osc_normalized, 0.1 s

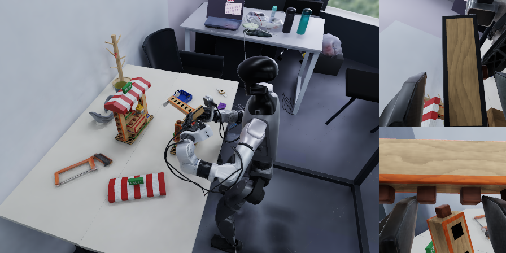R 280 60 227, 68 61 40, 73 -63 -28, 45. L 235 133 276, 12 -99 4, -39 -9 -92, 49. Camera 13 864 972, 23 -68 -70, -95 -31 0

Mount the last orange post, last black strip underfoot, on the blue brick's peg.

[0.001, -0.001, -0.003, 0.000, 0.000, 0.000, 0.19, -0.005, 0.039, -0.004, 0.000, 0.000, 0.000, -0.20]
